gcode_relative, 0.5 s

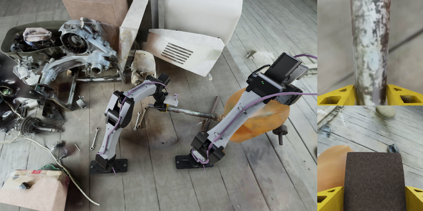R 172 -533 410, 18 -81 -56, -87 -40 30, 59. L 322 -100 47, -14 -34 -93, -94 33 2, 30. Camera -146 -48 932, 48 -1 -88, -5 -100 -2

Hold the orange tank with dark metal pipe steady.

T1 G91 G1 X1.0 Y-0.7 Z-5.6 A0.0 B0.2 C0.2 S53.0
T2 G91 G1 X0.0 Y0.0 Z0.0 A0.0 B0.0 C0.0 S24.2
